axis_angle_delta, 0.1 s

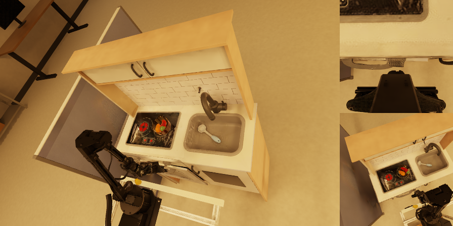R 154 9 -27, 37 3 -93, 3 -100 -2, 0. Camera 16 -499 744, 40 54 -74, 29 -84 -46

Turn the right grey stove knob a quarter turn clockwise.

position: 0.6 0.0 -0.5; rotation: -0.35 0.94 0.01 0.5
